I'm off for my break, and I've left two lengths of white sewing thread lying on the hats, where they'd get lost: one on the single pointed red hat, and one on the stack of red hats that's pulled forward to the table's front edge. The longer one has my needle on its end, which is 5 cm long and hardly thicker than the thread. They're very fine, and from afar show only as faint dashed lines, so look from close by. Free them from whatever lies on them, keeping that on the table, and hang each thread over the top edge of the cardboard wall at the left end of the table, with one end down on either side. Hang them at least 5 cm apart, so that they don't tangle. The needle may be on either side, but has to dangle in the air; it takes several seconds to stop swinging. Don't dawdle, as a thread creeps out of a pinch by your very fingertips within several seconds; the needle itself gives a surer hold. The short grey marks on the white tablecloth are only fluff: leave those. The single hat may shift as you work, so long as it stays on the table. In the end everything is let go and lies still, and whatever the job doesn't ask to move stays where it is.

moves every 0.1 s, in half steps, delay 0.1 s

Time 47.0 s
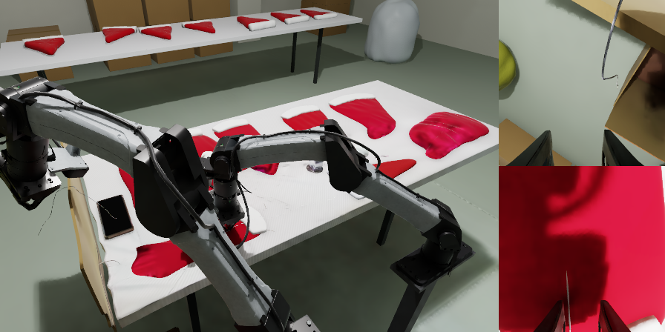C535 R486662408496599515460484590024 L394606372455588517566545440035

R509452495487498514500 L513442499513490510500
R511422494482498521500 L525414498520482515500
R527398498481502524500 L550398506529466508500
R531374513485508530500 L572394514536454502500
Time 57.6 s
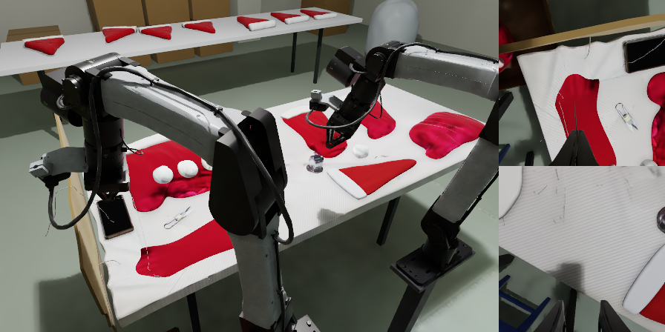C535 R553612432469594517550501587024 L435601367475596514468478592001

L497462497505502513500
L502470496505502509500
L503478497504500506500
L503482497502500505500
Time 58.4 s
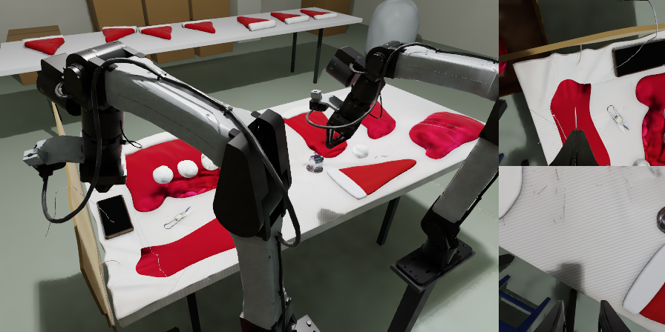C535 R553612432469594517550501587024 L434595366470594517471474592001

hold
hold
hold
hold
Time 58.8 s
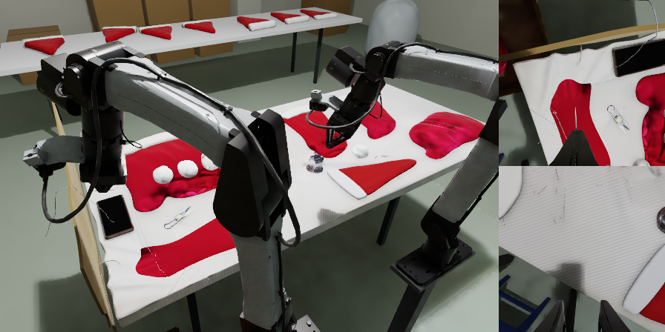C535 R553612432469594517550501587024 L434595366470594517471474592001

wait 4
L490498493498498504500
L481494488498496506500
L452484471492490514500
L426472455487486525500
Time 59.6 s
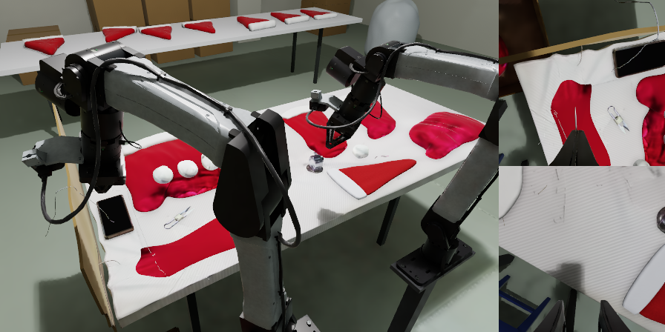C535 R553612432469594517550501587024 L433595365468593517470473592001

L389468433479480534500
L370472418471476538500
L364486411471478531500
L369498414473484523500
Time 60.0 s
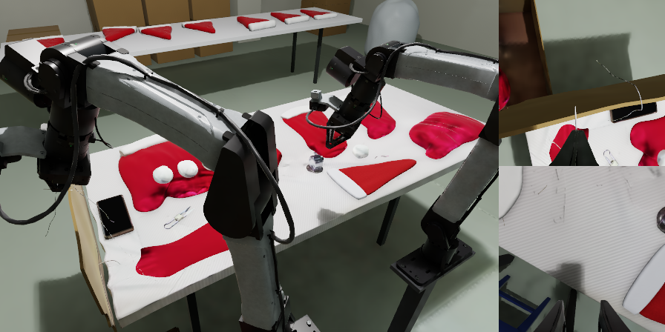C535 R553612432469594517550501587024 L417587356449586508466472590001

L376518419478492515500
L379532427483498508500
L396562438491500496500
L408584450498502488500
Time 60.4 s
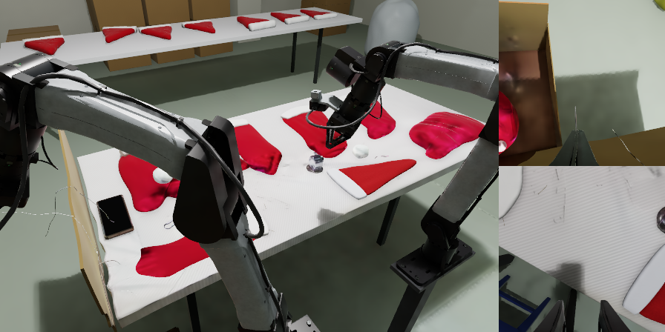C535 R553612432469594517550501587024 L397588342441581497462475589001

L443614476508502475500
L468632493517500466500
L497640512529498453500
L517650520540494443500
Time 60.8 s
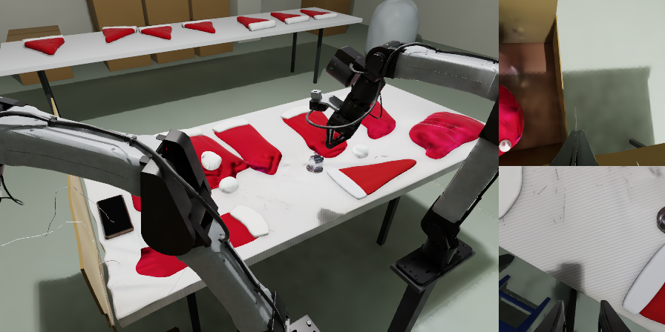C535 R553612432469594517550501587024 L389603336451587499458477588001

L532646527548490438500
L537628535553488442500
L543604542557488444500
L548592545560490445500
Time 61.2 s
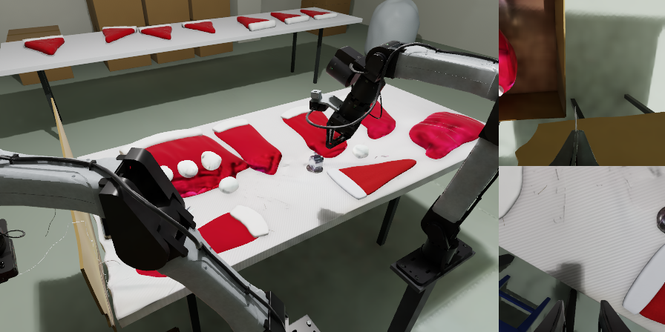C535 R553612432469594517550501587024 L396623338481597517447475581001

L545582543556490450500
L542572540550490454500
L535558535538492462500
L527550529530494470500
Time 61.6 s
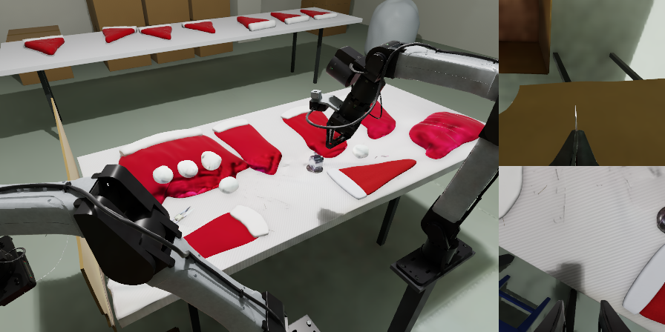C535 R553612432469594517550501587024 L402632343500592540438469572001

L518540519520496478500
L515536511512496481500
L512536507507496483500
L511536505504498485500
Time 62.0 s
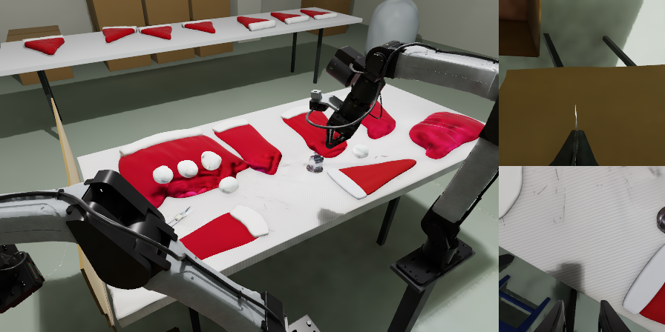C535 R553612432469594517550501587024 L403633345504588548435466568001

L510536502504498486500
L509536504504498486500
L508530501503498488500
L504518500503498493500
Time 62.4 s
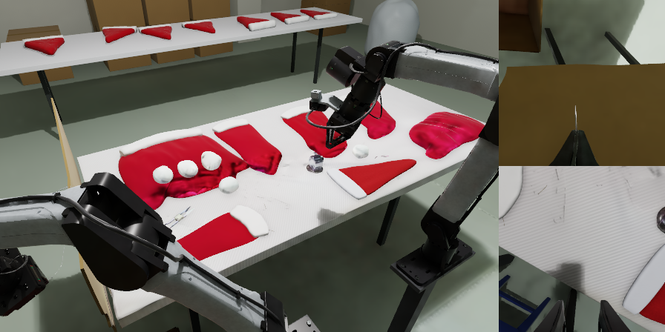C535 R553612432469594517550501587024 L404636345508587549434468568001

L503508499
hold
hold
hold
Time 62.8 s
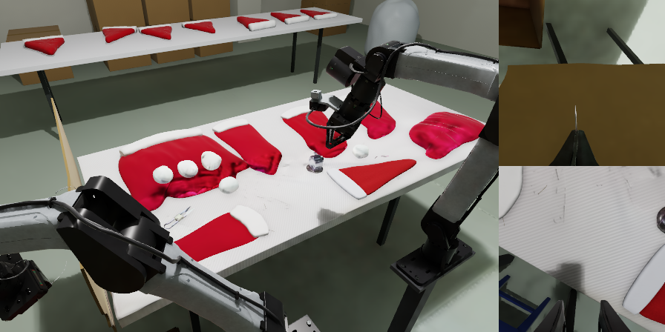C535 R553612432469594517550501587024 L405638345510586550433469567001

hold
hold
hold
hold
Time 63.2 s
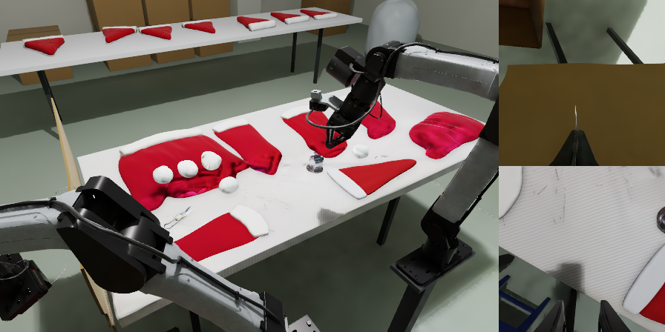C535 R553612432469594517550501587024 L405638345510586550432469567001

hold
hold
hold
hold
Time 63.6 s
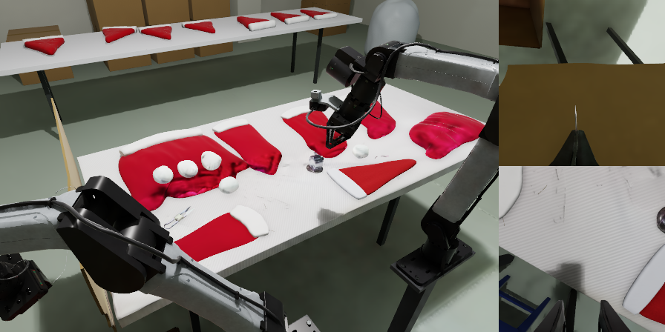C535 R553612432469594517550501587024 L405638345510586550432469567001

hold
hold
hold
hold
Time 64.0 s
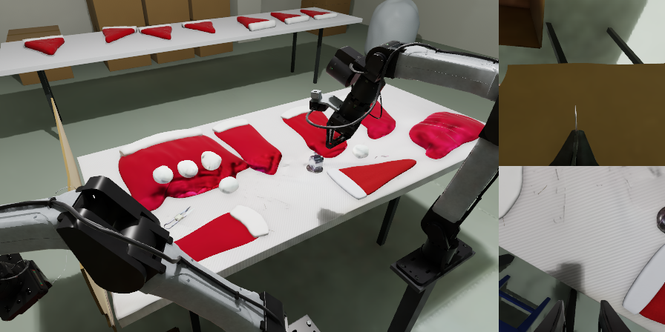C535 R553612432469594517550501587024 L405638345510586550432469567001

hold
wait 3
L494492498494500504500
L491486496490500509500
L475468487477502523500
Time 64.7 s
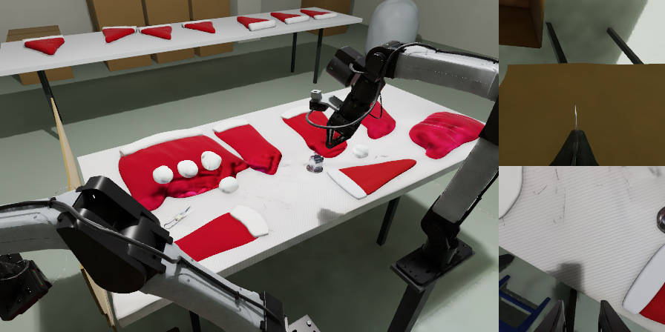C535 R553612432469594517550501587024 L405638345510586550432469567001

L463448480465504535500
L453420473454506548500
L446396475445510557500
L441378475445510563500
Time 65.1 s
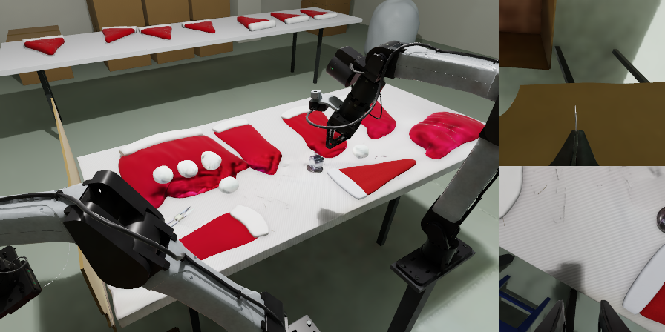C535 R553612432469594517550501587024 L401636342500593537437472572001

L445372470446508564500
L452374469451506559500
L460374472454508557500
L463396474462508547500
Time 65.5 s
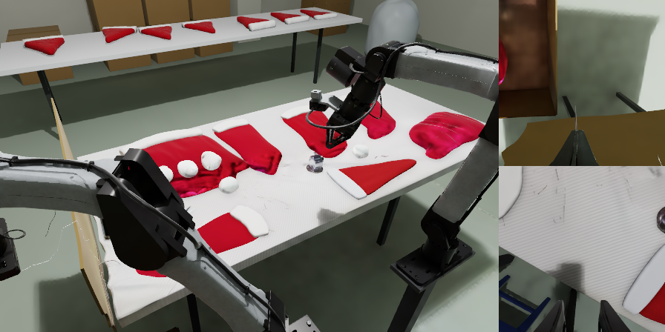C535 R553612432469594517550501587024 L393621340474595516448472581001

L465412476468508539500
L465438474478506525500
L460454476483504519500
L461474479490504513500
